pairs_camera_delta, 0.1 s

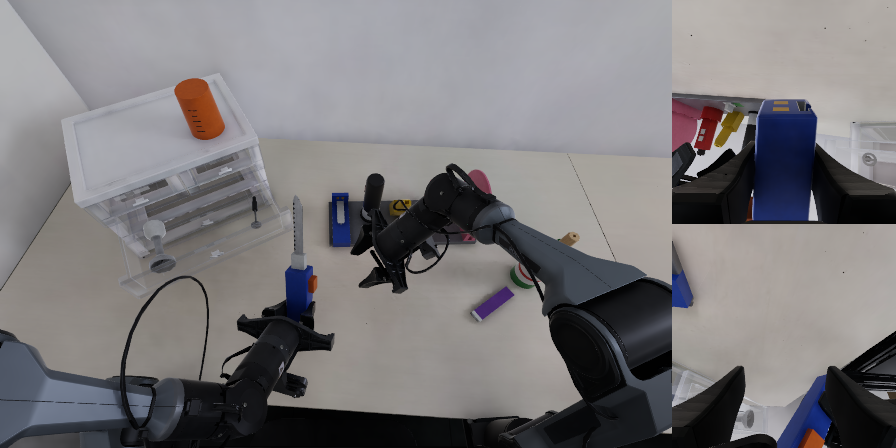R 51 82 627, -55 55 63, 20 81 -54, 63. L -66 154 597, 27 -34 90, -96 -12 24, 37. Camera 709, 1 -53 -85

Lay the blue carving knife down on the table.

R: position x=-21 y=+4 z=-22 rotation rx=-8.0 ry=-0.2 rz=+9.5 grip=+1 | L: grip=-37
